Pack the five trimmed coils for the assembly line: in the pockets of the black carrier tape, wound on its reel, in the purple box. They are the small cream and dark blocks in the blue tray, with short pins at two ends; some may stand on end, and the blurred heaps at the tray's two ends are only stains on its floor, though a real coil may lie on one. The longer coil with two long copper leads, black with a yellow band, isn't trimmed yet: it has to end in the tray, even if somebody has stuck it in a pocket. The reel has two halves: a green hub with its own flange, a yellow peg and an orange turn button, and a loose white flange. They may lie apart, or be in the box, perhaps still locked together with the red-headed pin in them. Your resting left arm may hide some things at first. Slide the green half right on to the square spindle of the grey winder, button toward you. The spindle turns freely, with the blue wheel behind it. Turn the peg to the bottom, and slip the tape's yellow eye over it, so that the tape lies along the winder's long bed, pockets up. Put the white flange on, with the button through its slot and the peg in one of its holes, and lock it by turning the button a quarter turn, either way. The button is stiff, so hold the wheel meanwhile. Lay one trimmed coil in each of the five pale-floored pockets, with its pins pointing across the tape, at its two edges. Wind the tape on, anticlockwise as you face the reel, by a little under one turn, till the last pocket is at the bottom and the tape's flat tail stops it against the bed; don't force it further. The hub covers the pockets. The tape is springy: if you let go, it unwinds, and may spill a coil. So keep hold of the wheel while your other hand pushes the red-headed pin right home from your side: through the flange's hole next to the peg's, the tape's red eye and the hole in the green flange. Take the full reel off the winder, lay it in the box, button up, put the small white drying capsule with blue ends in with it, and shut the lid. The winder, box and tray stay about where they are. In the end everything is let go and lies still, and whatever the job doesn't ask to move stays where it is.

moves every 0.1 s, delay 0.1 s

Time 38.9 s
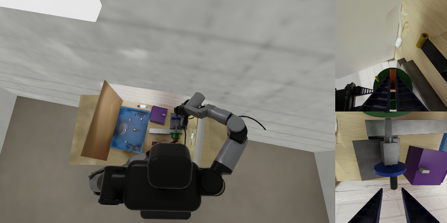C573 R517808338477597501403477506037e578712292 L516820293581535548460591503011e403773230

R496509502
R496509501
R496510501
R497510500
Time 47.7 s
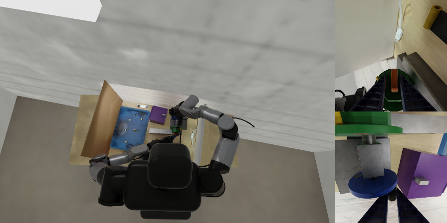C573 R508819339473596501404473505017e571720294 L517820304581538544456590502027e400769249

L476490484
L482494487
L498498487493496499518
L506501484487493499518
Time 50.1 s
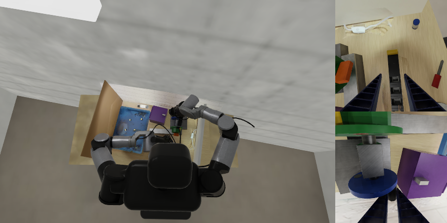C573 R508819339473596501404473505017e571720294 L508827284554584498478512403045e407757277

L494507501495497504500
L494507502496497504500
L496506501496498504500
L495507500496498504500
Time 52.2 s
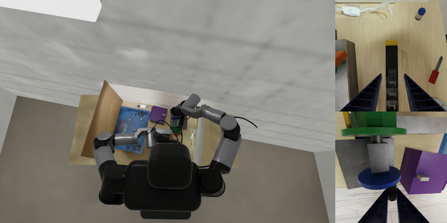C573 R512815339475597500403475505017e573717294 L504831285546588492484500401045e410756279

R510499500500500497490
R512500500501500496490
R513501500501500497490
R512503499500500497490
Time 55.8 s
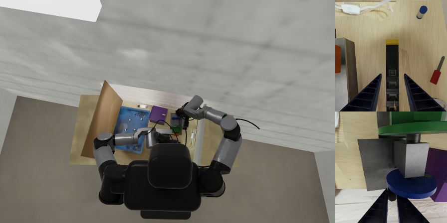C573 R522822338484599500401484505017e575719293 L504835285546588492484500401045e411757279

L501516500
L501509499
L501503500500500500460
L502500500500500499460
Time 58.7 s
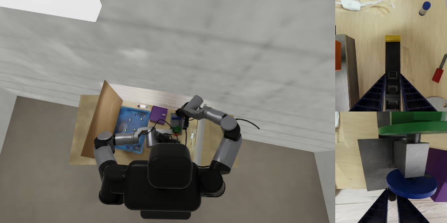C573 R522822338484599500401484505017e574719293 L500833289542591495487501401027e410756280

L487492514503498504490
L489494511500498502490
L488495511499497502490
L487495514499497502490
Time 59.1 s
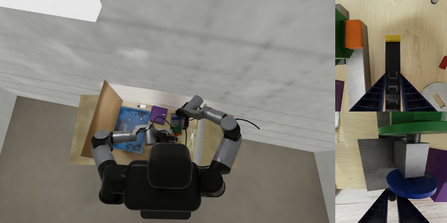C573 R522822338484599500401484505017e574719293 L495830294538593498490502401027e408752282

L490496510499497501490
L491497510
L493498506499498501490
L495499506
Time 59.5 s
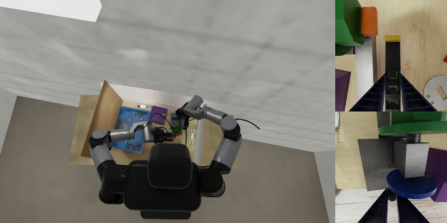C573 R522822338484599500401484505017e574719293 L492828297537593498493500400027e406750282

L495499506
L494499506500499501490
L494498506
L495499504500498501490
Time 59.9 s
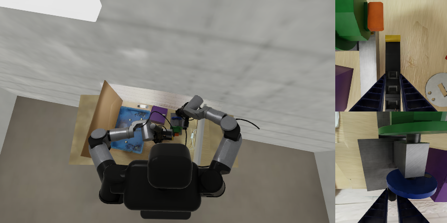C573 R522822338484599500401484505017e574719293 L490828299536593498494500400027e406749283

L497500503
hold
hold
hold
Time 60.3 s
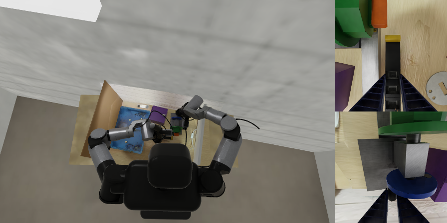C573 R522822338484599500401484505017e574719293 L490828300536593498495500400027e406749283

hold
L502500501
L505499501
L506499501
L505500502
L505500502
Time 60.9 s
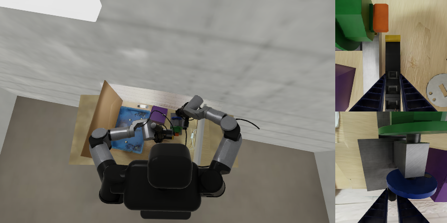C573 R522822338484599500401484505017e574719293 L492827300536593498495500400027e407749284

L506500502
L505500503
L503501504
L502501504
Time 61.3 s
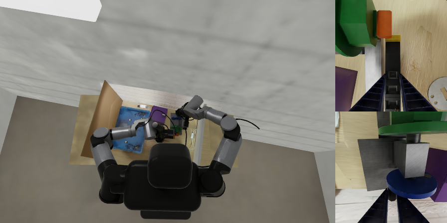C573 R522822338484599500401484505017e574719293 L494827302536593498495500400027e409749284

L501500504
L501499505
L501500506
L501500506
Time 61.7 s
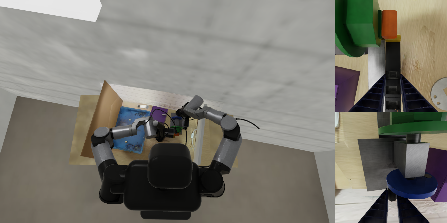C573 R522822338484599500401484505017e574719293 L494827304535594498495500400027e410749285

L501500506
L501500506
L501500507
L500500507
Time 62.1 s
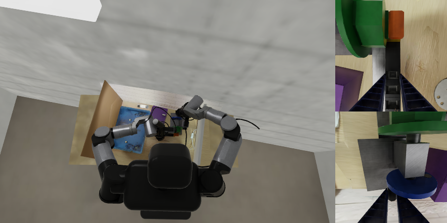C573 R522822338484599500401484505017e574719293 L494827306535594498495500400027e411749286

L501500506
L500500506
L501500506
L500500506
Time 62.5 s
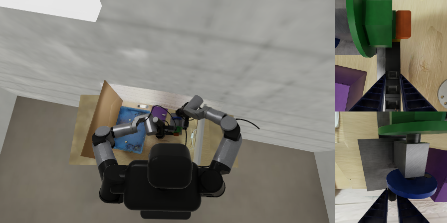C573 R522822338484599500401484505017e574719293 L494827308535594498495500400028e412749286

L501500506
L501500506
L501500506
L500500506
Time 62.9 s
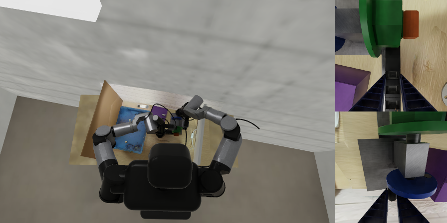C573 R522822338484599500401484505017e574719293 L494827311535593498495500400028e413748287

L500500506
L501500506
L501500506
L501500508
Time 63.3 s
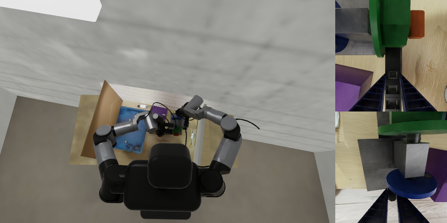C573 R522822338484599500401484505017e574719293 L494828312535593497495499400028e414748288

L500500509
L500500500500500500490
L500500500
hold
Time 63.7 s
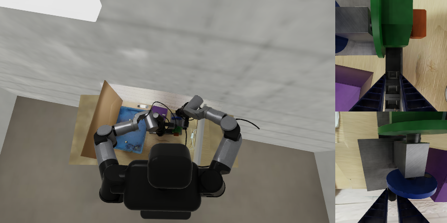C573 R522822338484599500401484505017e574719293 L494828312535594497494499400027e414748288

hold
hold
L500502500501499496490
L500503499502499491490
L499501499501499494514
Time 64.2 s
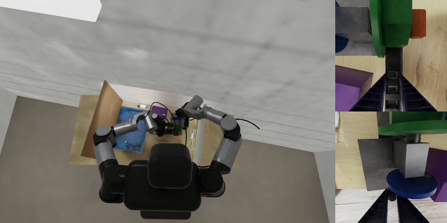C573 R522822338484599500401484505017e574719293 L495829312541591498495500400027e412749286

L499499499500500498509
L500499499500500500507
hold
L496488498
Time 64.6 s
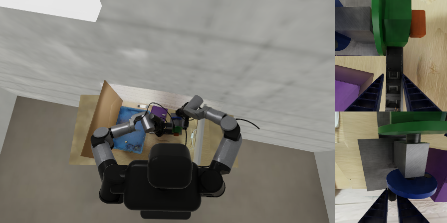C573 R522822338484599500401484505017e574719293 L494828313542591499496501400036e409748285

L493475498
L481478501501501504479
L474490500500501508479
L477497499500500507489
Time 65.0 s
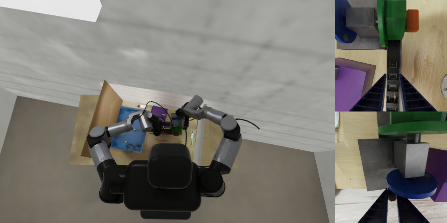C573 R522822338484599500401484505017e574719293 L487822313537593499495500400017e406745286

L482499499500500506500
L482501499500501506500
L485501499500501505500
L488501499500500504500
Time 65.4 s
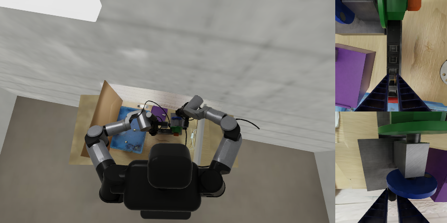C573 R522822338484599500401484505017e574719293 L480821313530596499495501400016e404742286

L490501499500500504500
L492501499500501503500
L493501499499501502500
L492501499499500502500
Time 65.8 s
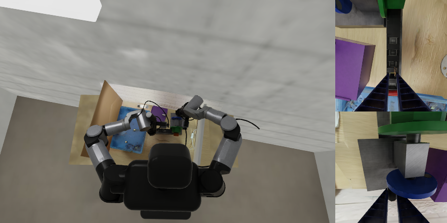C573 R522822338484599500401484505017e574719293 L477822313526597499495500400016e404741286

L492501500500500503500
L492501499500500503500
L496500498
L498500499
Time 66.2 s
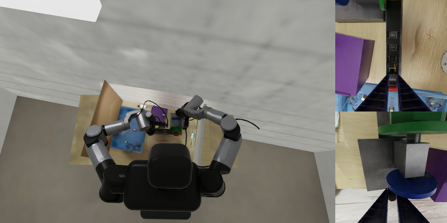C573 R522822338484599500401484505017e574719293 L475822313523597499495500400016e404741287

hold
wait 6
L500502500500501504500
L500505500500501508500
L502506501500501508500
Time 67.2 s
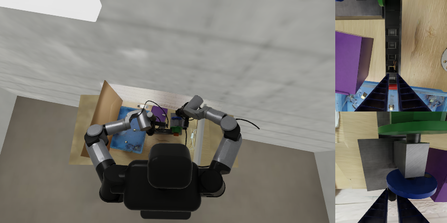C573 R522822338484599500401484505017e574719293 L475823313517598498494500400016e406741288

L500506502500501508500
L500506502501501505500
L500506501
L500505500500500501500
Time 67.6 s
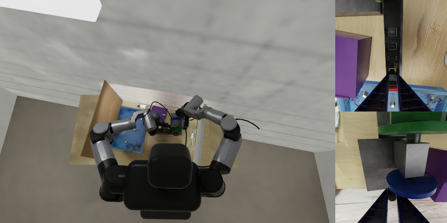C573 R522822338484599500401484505017e574719293 L474825314510599499492500400016e411741290

L500505499
L500504500
L500504500
L501504499
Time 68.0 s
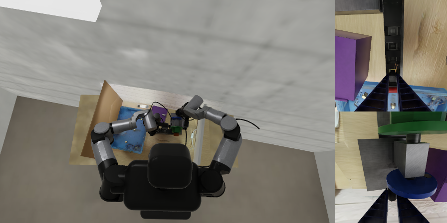C573 R522822338484599500401484505017e574719293 L474826314509600499492500400016e412742290

L501505499
L500505500
L500503499
L500500500
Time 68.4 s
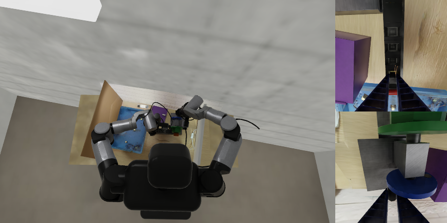C573 R522822338484599500401484505017e574719293 L475827314510600499492500400015e412742290

hold
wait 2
L500500500500500500490
L500500500500500500490
hold
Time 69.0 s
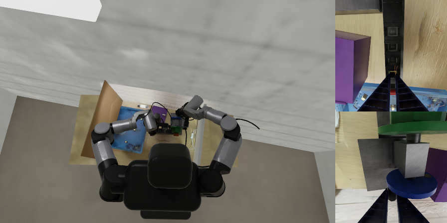C573 R522822338484599500401484505017e574719293 L474827314510600499492500400010e412742290

hold
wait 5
Le500487507
Le502473513
L497500501e504467515
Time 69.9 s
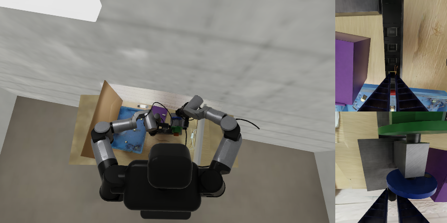C573 R522822338484599500401484505017e574719293 L475827313510599498493499400010e413737293

L497500502e507467514
L497500502e510467513
L497500502e513467512
L497500502e512474509
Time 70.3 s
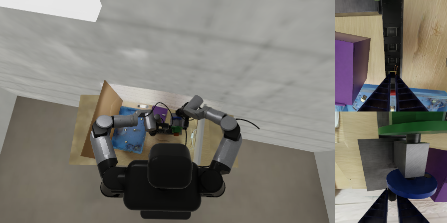C573 R522822338484599500401484505017e574719293 L475827313511599498493499400010e416726297

L497500502
hold
hold
hold
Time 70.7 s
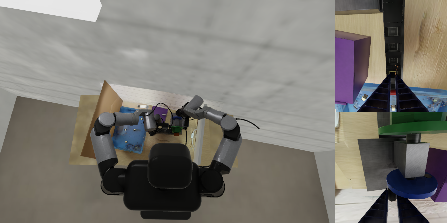C573 R522822338484599500401484505017e574719293 L474827314510600499492500400011e418720299

hold
L500496500
L500491500
L499485500
L499481500
L486485496500494497490
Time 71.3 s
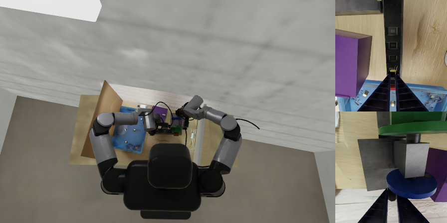C573 R522822338484599500401484505017e574719293 L474822314509600499493499400011e415718298

L473490492499488495490
L474496491499490496490
L476502488499491497490
L472505484499488497490
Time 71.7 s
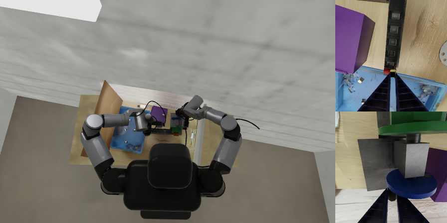C573 R522822338484599500401484505017e574719293 L465820312516599501508499400011e404714293

L470506484499488498490
L475510483499489499490
L475515482500488499490
L476516481500488500490e479511481
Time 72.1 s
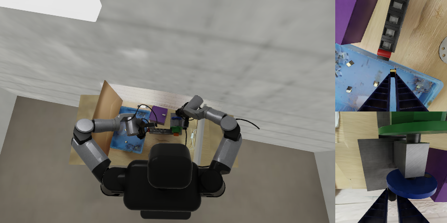C573 R522822338484599500401484505017e574719293 L453824306518598504526499404010e394715287

L481514483499490500490e483511484
L487511487500493500490
L489509490500495500490
L491508490500496500490
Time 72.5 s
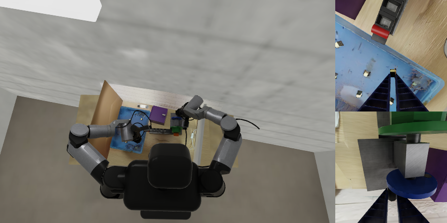C573 R522822338484599500401484505017e574719293 L447829301517598506537499407011e388718282

L492506493500496500490
L494505493499497500490
L495504495500498501490
L495504496500498501490
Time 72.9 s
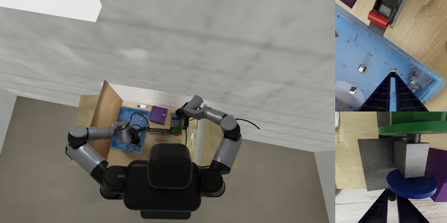C573 R522822338484599500401484505017e574719293 L444831300516598507542500409011e387719280

L495504495500498500490
L495504495500498500490e494505493
L496503495
L498501498
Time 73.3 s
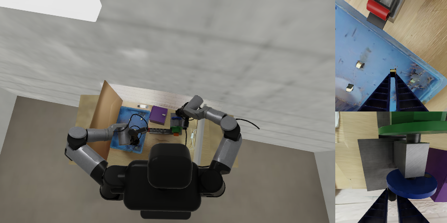C573 R522822338484599500401484505017e574719293 L442832298516599507544500410011e386720279

hold
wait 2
L500506499500499500490
L500512500
L500513499
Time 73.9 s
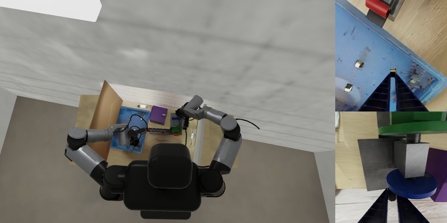C573 R522822338484599500401484505017e574719293 L442834298516598508545500411011e386722278

L499511499
L500507499500500500514
L500502499500500500514
L499501499500500500511
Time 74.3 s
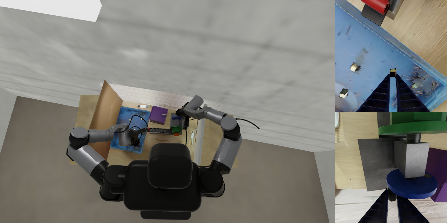C573 R522822338484599500401484505017e574719293 L442837298516598508545500410022e386724279

hold
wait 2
L499481500
L500462500
L503471503
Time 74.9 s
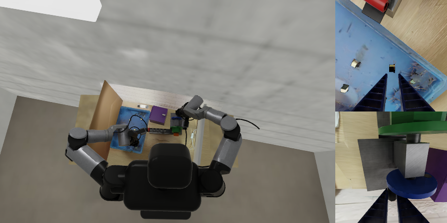C573 R522822338484599500401484505017e574719293 L441830297515599507545500411023e385721278

L503491501
hold
hold
hold
L503498495505495496540
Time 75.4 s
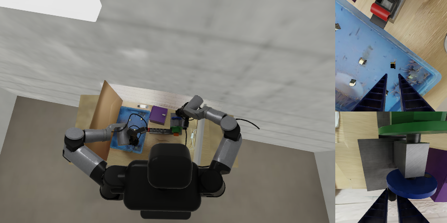C573 R522822338484599500401484505017e574719293 L442828298516598508545500411023e383718275

L505495491511491492540
L509495481512491489540
L512496478512492488540
L514498475511493488534
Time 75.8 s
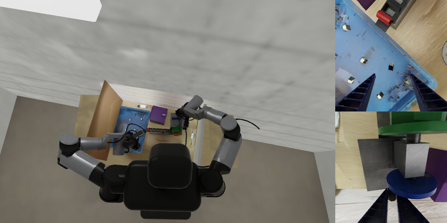C573 R522822338484599500401484505017e574719293 L445826294527592529557510418085e377721266

L515498474511493488518
L518499474511493487505
L520501473511493487500
L525504473510493487500
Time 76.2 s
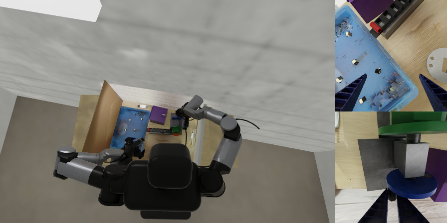C573 R522822338484599500401484505017e574719293 L452824286540578549566513426102e373730252

L527506475509492487500
L516506484505495492500
L516509485503495493500
L523509486506495490500
